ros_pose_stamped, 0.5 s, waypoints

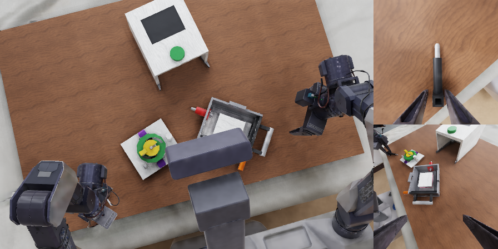R 252 -288 190, 9 38 -92, 82 -55 -15, 93. L 162 289 46, -10 11 -99, -74 -67 0, 28. Camera 136 39 1342, 15 -4 -99, -28 -96 0
right_pose: {position: {x: 0.2517, y: -0.2877, z: 0.1899}, orientation: {x: -0.872, y: -0.448, z: -0.130, w: 0.150}}
right_gripper: {position: 0.0933}
left_pose: {position: {x: 0.1618, y: 0.2889, z: 0.0465}, orientation: {x: -0.911, y: 0.405, z: 0.067, w: 0.030}}
left_gripper: {position: 0.0282}

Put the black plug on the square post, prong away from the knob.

right_pose: {position: {x: 0.2515, y: -0.2876, z: 0.1898}, orientation: {x: -0.872, y: -0.448, z: -0.130, w: 0.150}}
right_gripper: {position: 0.0945}
left_pose: {position: {x: 0.1610, y: 0.2902, z: 0.0414}, orientation: {x: -0.911, y: 0.405, z: 0.069, w: 0.029}}
left_gripper: {position: 0.0250}
